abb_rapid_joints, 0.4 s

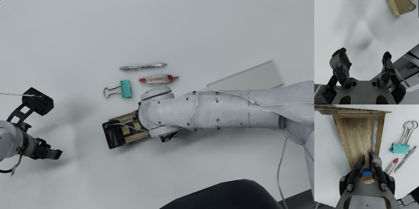R joints -18 -70 -6 -83 -38 -15 62, 411 -12 16, 15 16 -97, 99 -4 15, 10. L joints 8 -35 -1 -89 2 -18 -68, 422 248 127, -3 -25 -97, -76 -63 18, 95. Camera 196 28 1259, 19 -7 -98, -35 -94 0
T_ROB_R: MoveAbsJ [-17.6,-69.9,-6.2,-82.8,-37.9,-15.2,62.2], vmax, fine, tool0;
T_ROB_R: g_MoveTo 10.3;
T_ROB_L: MoveAbsJ [8.3,-35.4,-1.0,-89.2,1.9,-17.8,-68.3], vmax, fine, tool0;
T_ROB_L: g_MoveTo 94.8;

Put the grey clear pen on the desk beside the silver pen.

T_ROB_R: MoveAbsJ [-17.9,-69.8,-6.2,-83.8,-39.1,-13.4,62.4], vmax, fine, tool0;
T_ROB_R: g_MoveTo 10.7;
T_ROB_L: g_MoveTo 95.8;
